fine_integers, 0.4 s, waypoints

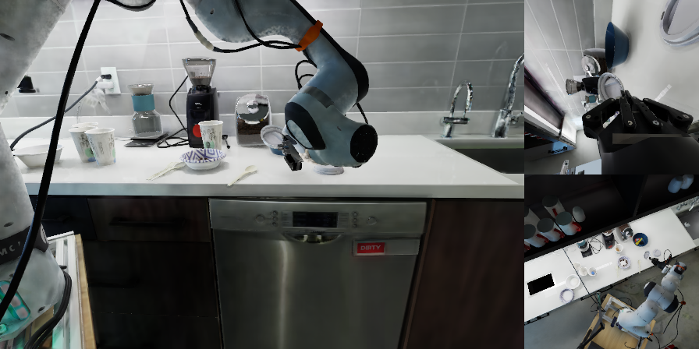R 628 84 83, 18 95 -24, -6 -24 -97, 7. Camera 141 -564 297, 51 79 -34, 84 -55 -3
62766,8370,8278,-18099,1864,-1217,723

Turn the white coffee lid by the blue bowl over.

64509,8997,8506,-15821,-1360,-4064,650
